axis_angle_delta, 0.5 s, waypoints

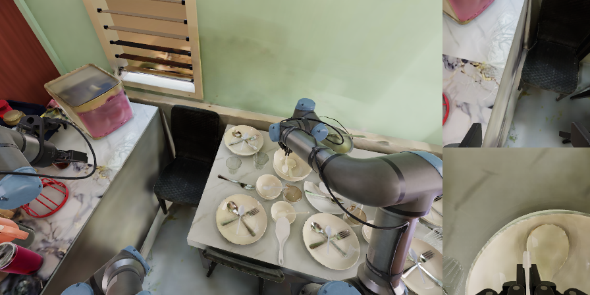R 653 -390 52, -6 1 -100, -25 -97 0, 7. L 377 445 375, 46 -3 -88, 0 -100 3, 88. Camera -42 -29 953, 63 -1 -78, -1 -100 1

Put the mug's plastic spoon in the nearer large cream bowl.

right position: -0.1 -0.1 -4.4; rotation: 0.11 0.92 -0.36 0.6; gripper: 2.2
